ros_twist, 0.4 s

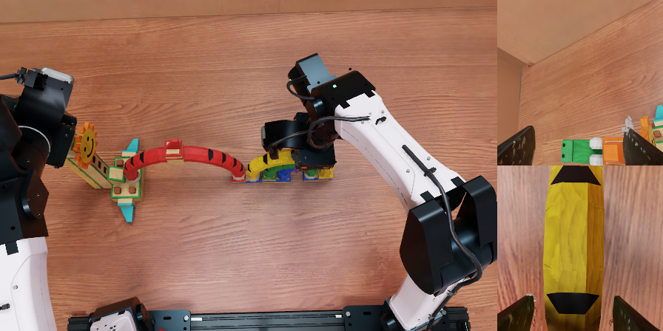R 318 -79 127, -1 17 -99, 100 2 0, 50. L 316 333 355, 79 21 -57, -14 -85 -51, 55. Camera 19 24 908, 34 1 -94, -2 -100 -1

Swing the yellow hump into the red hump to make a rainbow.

right_twist: {linear: {x: -0.005, y: 0.008, z: -0.049}, angular: {x: -0.01, y: 0.01, z: 0.00}}
right_gripper: {position: 0.050}
left_twist: {linear: {x: 0.000, y: 0.000, z: 0.000}, angular: {x: 0.00, y: 0.00, z: 0.00}}
left_gripper: {position: 0.055}
